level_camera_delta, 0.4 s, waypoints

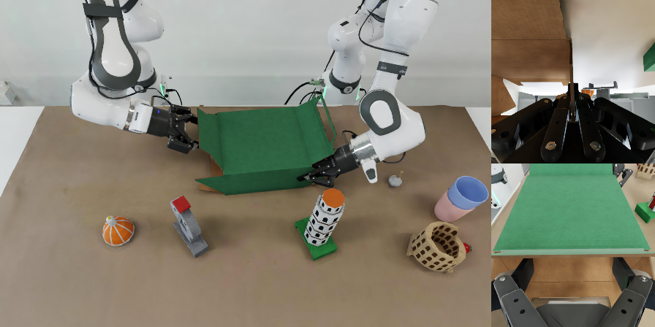R -102 717 611, 87 48 10, 11 0 -99, 87. L 181 810 530, -82 56 -10, 12 0 -99, 4. Camera 878, 2 81 58, 100 -2 0

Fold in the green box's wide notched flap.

R425548511495488505499 L502516500510500500496
